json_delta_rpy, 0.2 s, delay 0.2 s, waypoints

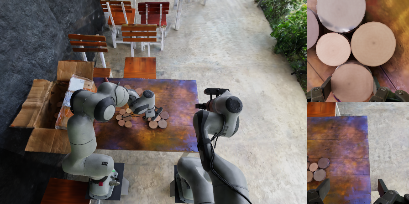R 350 -345 385, 46 -1 -89, 0 -100 1, 88. L 442 5 15, 0 0 -100, -83 55 0, 72. Camera -149 -35 1277, 50 1 -86, 4 -100 1

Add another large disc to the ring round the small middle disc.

{"left": {"position": {"x": 0.3, "y": 0.5, "z": -0.4}, "rotation": {"roll": -0.2, "pitch": 0.2, "yaw": 0.7}, "grip": 1.00}}
